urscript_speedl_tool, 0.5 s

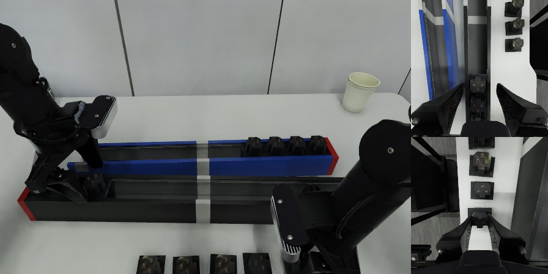R 143 398 191, -23 97 -2, -4 1 100, 32. L -194 348 307, 27 96 -4, -6 -3 -100, 68. Camera 435, 0 65 76, 100 0 0

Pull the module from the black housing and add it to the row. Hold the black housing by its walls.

speedl(in_tool([-0.006, 0.001, 0.015, 0.00, 0.00, 0.01]), a=5) # right
rq_move(194) # right
speedl(in_tool([0.000, 0.001, 0.000, 0.00, 0.00, 0.00]), a=5) # left
rq_move(132) # left
